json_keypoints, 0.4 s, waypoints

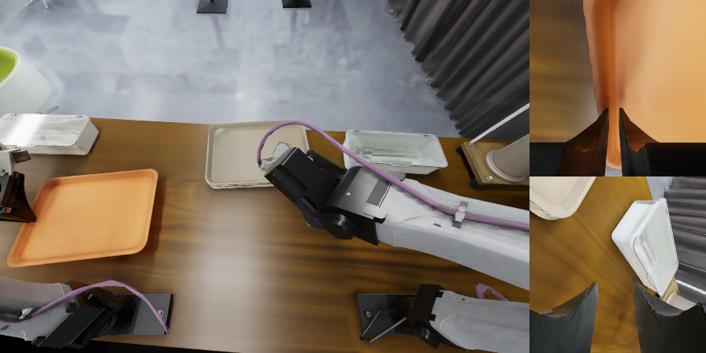R 278 -156 125, 75 -21 -63, 51 -42 75, 33. L 204 574 50, 13 -2 -99, 10 -99 4, 9. Camera 56 2 552, 46 0 -89, 0 -100 0
{"right": {"points": [187.9, -130.8, 200.6, 264.0, -145.1, 105.2, 291.2, -167.7, 145.1]}, "left": {"points": [187.8, 576.9, 169.0, 205.2, 559.7, 50.6, 202.2, 588.5, 49.6]}}

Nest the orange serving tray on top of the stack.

{"right": {"points": [188.1, -177.6, 218.8, 255.1, -183.6, 115.9, 282.8, -214.6, 149.7]}, "left": {"points": [189.9, 579.6, 188.6, 211.2, 569.0, 70.6, 209.2, 588.9, 70.1]}}
